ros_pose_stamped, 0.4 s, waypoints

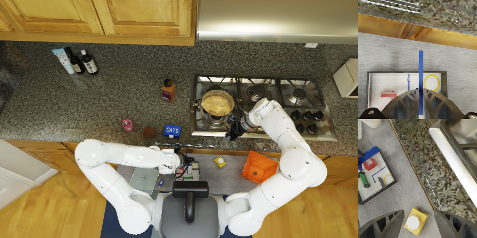R 405 -205 145, -2 48 -88, 85 -45 -26, 30. L 306 7 27, 34 -29 -89, 0 -95 31, 4. Camera -99 27 1172, 51 2 -86, 2 -100 -1
right_pose: {position: {x: 0.4051, y: -0.2050, z: 0.1452}, orientation: {x: -0.844, y: -0.476, z: -0.113, w: 0.220}}
right_gripper: {position: 0.0304}
left_pose: {position: {x: 0.3060, y: 0.0071, z: 0.0266}, orientation: {x: 0.973, y: 0.025, z: 0.169, w: 0.155}}
left_gripper: {position: 0.0040}

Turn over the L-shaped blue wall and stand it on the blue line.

right_pose: {position: {x: 0.4020, y: -0.2263, z: 0.1385}, orientation: {x: -0.819, y: -0.548, z: -0.107, w: 0.133}}
left_pose: {position: {x: 0.2892, y: -0.0027, z: 0.0029}, orientation: {x: 0.983, y: 0.014, z: 0.173, w: 0.062}}
left_gripper: {position: 0.0000}
